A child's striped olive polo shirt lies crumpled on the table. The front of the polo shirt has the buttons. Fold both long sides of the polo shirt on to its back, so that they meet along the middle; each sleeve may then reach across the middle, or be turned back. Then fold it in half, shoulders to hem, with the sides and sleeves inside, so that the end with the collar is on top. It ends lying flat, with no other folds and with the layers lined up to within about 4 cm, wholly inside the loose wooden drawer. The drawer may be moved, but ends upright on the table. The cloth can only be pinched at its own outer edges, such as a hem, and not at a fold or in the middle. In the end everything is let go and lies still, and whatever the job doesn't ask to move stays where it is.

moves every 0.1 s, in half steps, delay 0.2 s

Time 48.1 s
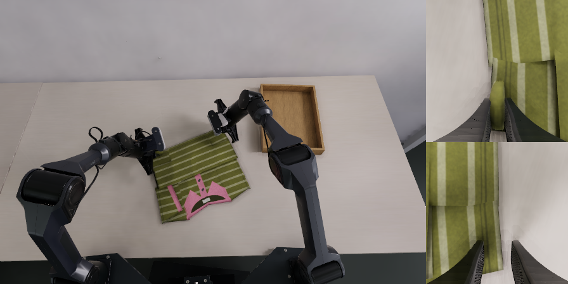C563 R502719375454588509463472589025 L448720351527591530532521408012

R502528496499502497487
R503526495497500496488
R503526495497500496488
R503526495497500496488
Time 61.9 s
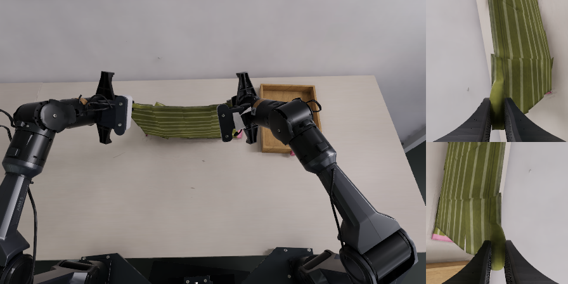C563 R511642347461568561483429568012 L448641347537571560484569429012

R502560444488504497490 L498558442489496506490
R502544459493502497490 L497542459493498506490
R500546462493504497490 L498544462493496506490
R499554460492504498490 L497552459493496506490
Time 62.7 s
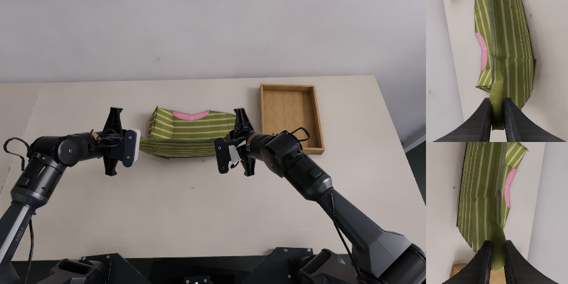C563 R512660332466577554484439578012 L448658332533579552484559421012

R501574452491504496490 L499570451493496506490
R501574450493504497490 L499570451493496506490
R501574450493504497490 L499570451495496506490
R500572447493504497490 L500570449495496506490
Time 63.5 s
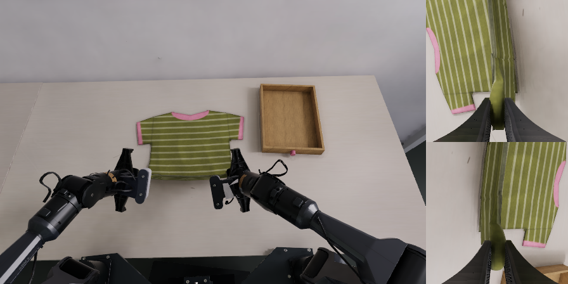C563 R511684314473584546485449585012 L448683314527585546485550415012

R498568439491502496490 L502564444494498504490
R499568440491502496490 L502560444495500502490
R499564445491502496490 L500552447495500502490
R501556450492502494490 L501542454496500500490
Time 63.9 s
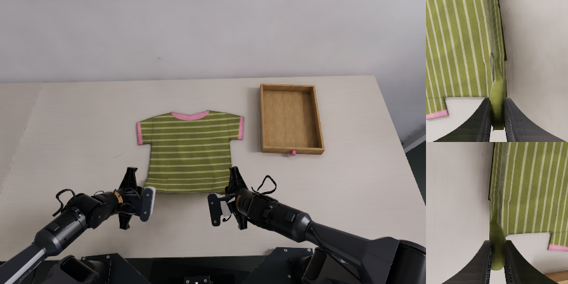C563 R511693304475587543486453587012 L449694305525587542486546412012

R502546459494502495490 L502534463
R502538468494502495490 L501528470497502501490
R504534473495500496490 L500522476
R505530476495500496490 L500516480
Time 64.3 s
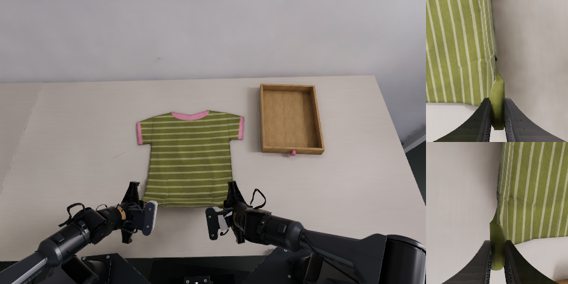C563 R510701297477589540486457589012 L449701297525588539487543411012

R506526478 L501514483497502501490
R505524480 L500512485
R507522481495498496490 L500512485
R506522483495498496490 L501512483
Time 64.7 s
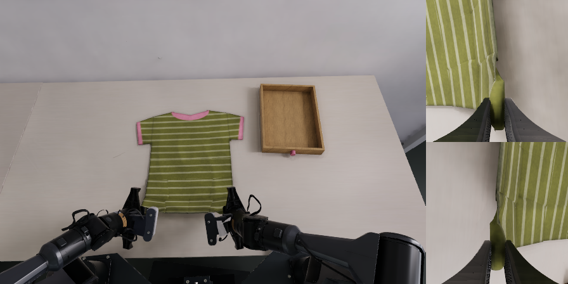C563 R510703293478590538488458590011 L449704294526589538486542410012

R506522483495498496490 L499512484497502501490
R507520486 L498508490
R507516490 L498504495
R508514493
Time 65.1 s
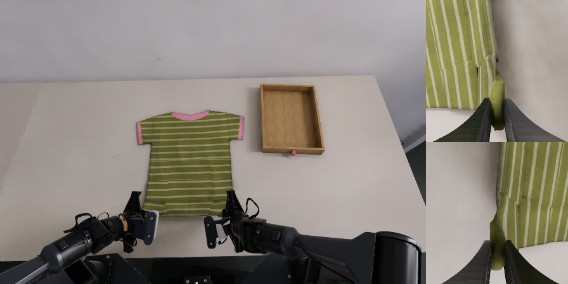C563 R510705292478590537487459590011 L450706292526589537487541410012

R510512493
R509512495
R509512495
R506510496
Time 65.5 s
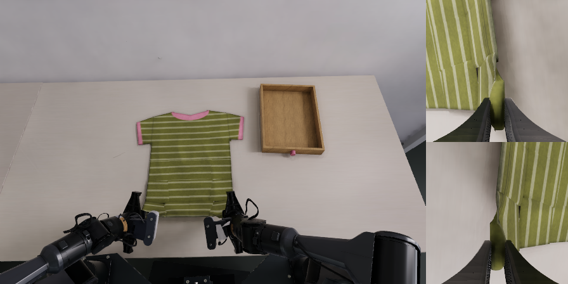C563 R510706291478590537487460591011 L450706291526590536486541410012

R504506497
R503504499
hold
hold
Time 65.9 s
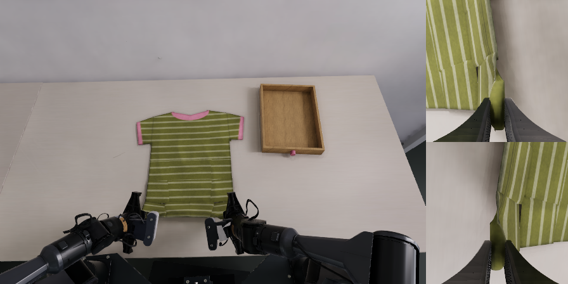C563 R511707291479591536487461591011 L449706291526590536486541410012

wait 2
R500498500500500500519 L500500500500500500520
R500500500500500500519 L500500500500500500520
R500500500500500500515 L500500500500500500515
hold
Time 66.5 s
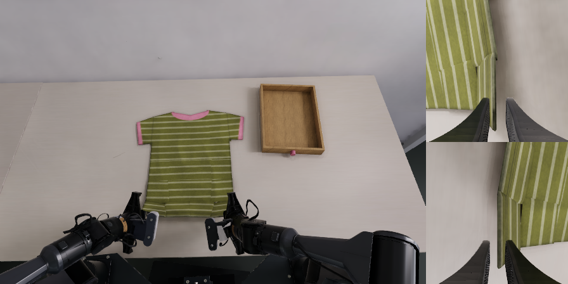C563 R511707290479591536486461591021 L450706291526590536486541410022

hold
hold
hold
R500500496497504501500 L500500496
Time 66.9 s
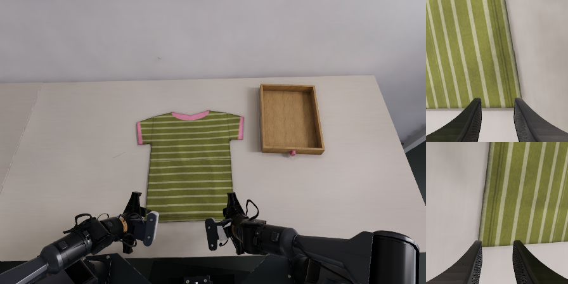C563 R511707290479591536486461591029 L450706291526590536486541410030

R501500489493508501500 L500500491500498500500
R500498480485518504500 L500500482497492496500
R501496474480528506500 L497498474495488496500
R499480479479536508500 L494486480495480496500
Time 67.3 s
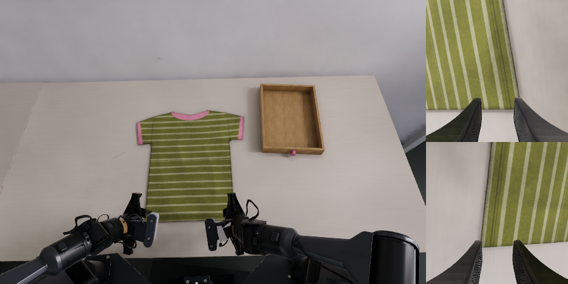C563 R511707289480592535488463592029 L450706290527589536486541410030

R499466488480540510500 L494476489495476496500
R499448506486544511500 L494458508496466494500
R500436520490548513500 L498440523499460493500
R502440534495550511500 L498442541500456491500
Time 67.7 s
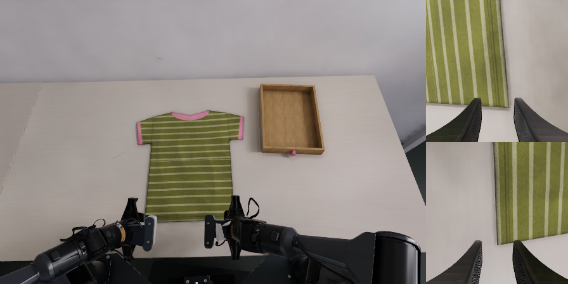C563 R511705286482594528506473596029 L450704287526590536496538408030

R504450539499552511500 L497452549502452492500
R506472545502552510500 L494476564502452492500
R508490550505550509500 L491494575502448492500
R507504556506548507500 L490510583499448493500
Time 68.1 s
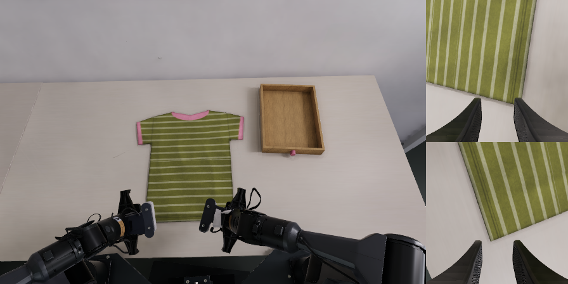C563 R510698290484594529532477592029 L450695292522588542519538409030

R506512558506546507500 L494512588502450490500
R501512560507546508500 L495512590503450488500
R499510559507546510500 L496512589503450488500
R497510558508546511500 L496512589503450488500
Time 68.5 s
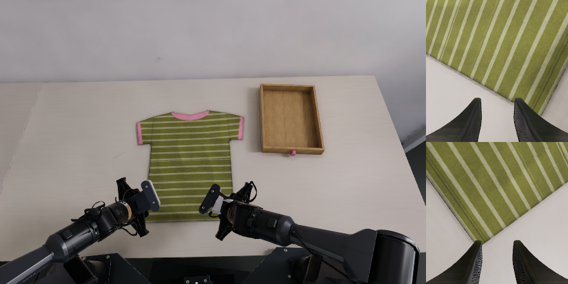C563 R512699297490593534555476580029 L448698303512589544545535418030

R499510559508546511500 L496514589501450487500
R499512559509546509500 L495514590502452486500
R499512559509546509500 L495514590504452486500
R499510559509544509500 L494514588504452486500
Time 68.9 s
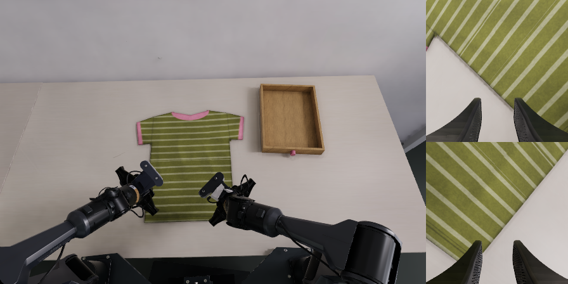C563 R512703305496592539574476563029 L447701316505588546567532433030

R502510558508544511500 L494514588504450486500
R502510558508544511500 L492516587504450486500
R502512558511544510500 L491516586506450487500
R502510556511544510500 L490516582506452487500
